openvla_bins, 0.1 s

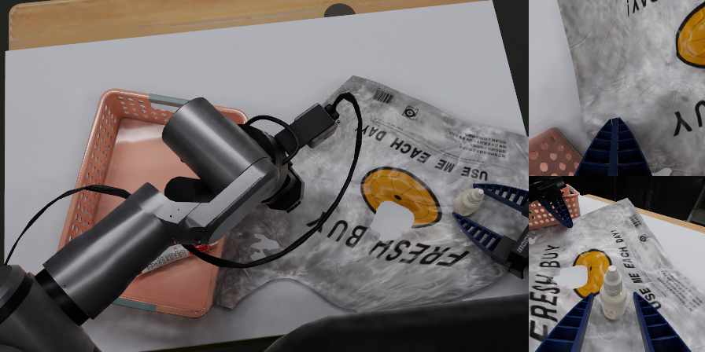R 296 42 910, -72 -42 55, 62 -75 24, 50. L 27 -3 937, 27 6 96, 64 74 -22, 0. Camera 920, 0 -29 -96

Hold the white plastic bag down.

131 128 116 126 128 127 126 125 128 119 125 127 135 33
